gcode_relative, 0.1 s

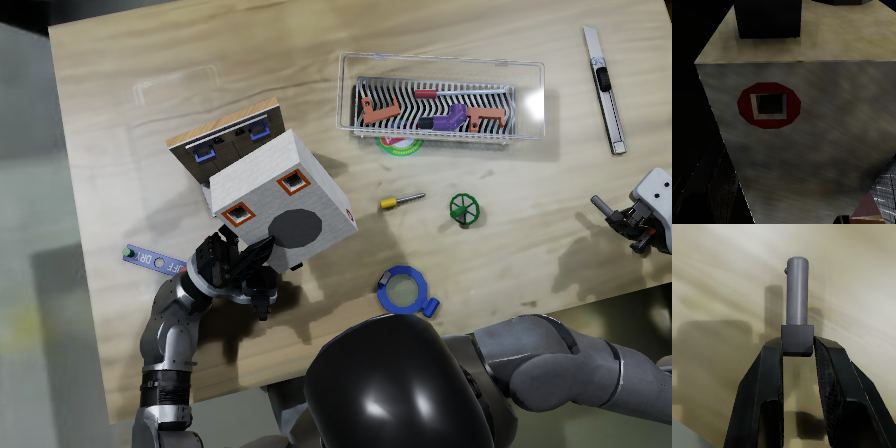R 59 -400 41, 46 24 -85, 31 -95 -10, 15. L 254 32 166, 16 -86 49, 80 -18 -57, 60. Camera 100 19 931, 15 -8 -99, -46 -89 0

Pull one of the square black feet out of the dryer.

T1 G91 G1 X-1.6 Y-5.1 Z-5.3 A-0.9 B0.4 C-0.7 S0.0
T2 G91 G1 X0.0 Y0.0 Z0.0 A0.0 B0.0 C0.0 S18.7
